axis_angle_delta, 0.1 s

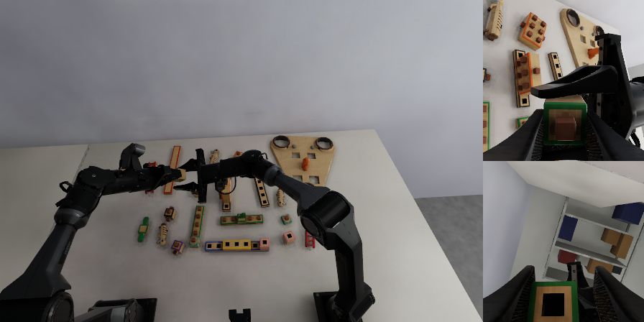R 327 155 270, 0 98 -22, -95 -6 -29, 46. L 321 164 300, 50 -64 -59, -16 -73 66, 31. Camera -96 -35 887, 62 0 -79, -3 -100 -3

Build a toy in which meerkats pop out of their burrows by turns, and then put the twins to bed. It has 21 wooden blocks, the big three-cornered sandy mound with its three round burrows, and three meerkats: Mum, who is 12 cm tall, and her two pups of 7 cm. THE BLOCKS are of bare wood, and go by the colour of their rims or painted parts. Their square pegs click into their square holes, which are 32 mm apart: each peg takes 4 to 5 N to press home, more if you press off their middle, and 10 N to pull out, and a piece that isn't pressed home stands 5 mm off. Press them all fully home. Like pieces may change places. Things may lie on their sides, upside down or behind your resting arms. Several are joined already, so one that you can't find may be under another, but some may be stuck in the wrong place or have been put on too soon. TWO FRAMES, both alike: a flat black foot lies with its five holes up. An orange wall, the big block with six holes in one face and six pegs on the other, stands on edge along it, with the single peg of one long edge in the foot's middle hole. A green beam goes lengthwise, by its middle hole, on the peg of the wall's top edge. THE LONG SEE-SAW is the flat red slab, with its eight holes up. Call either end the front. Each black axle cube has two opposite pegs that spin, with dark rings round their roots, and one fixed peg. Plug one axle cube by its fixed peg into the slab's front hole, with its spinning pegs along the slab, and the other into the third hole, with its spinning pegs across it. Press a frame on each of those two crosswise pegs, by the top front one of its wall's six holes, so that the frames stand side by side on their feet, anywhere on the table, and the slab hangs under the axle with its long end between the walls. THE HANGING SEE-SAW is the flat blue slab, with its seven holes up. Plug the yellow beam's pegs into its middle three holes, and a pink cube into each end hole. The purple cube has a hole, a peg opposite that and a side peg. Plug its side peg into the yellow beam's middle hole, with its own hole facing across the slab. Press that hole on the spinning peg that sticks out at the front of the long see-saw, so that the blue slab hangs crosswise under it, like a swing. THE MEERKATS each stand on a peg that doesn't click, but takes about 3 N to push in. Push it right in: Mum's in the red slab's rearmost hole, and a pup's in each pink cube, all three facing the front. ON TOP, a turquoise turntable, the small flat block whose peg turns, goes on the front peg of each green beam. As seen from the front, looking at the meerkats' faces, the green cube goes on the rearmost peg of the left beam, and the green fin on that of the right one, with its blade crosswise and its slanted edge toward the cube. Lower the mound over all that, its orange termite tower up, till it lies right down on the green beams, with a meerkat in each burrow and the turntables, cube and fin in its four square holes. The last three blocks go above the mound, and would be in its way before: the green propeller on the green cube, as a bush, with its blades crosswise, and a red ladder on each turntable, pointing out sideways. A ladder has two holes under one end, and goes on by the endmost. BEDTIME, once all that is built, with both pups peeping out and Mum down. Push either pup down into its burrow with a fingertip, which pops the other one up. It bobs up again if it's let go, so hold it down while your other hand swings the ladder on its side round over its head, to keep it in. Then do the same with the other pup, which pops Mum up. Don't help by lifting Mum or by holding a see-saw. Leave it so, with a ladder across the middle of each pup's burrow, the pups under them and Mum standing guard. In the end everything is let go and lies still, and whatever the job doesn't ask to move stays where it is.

right position: 0.0 -1.5 0.3; rotation: -0.09 -0.62 -0.78 0.1; gripper: 4.5
left position: -0.1 0.1 -0.3; rotation: 0.53 0.84 0.10 0.5; gripper: 0.0
